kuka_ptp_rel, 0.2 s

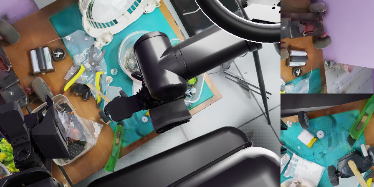R joints -62 -24 100 -100 -74 75 -13, 299 -84 89, -1 -4 -100, 98 -19 0, 27. L joints 14 13 -2 -123 11 55 -3, 465 213 180, 80 -16 -59, -19 -98 0, 105. Camera 168 58 1246, 16 -9 -98, -51 -86 0

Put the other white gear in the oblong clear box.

R: PTP_REL {A1 -2.83, A2 8.98, A3 7.16, A4 3.97, A5 8.00, A6 -3.03, A7 9.85}
R: GRIP(27.4)
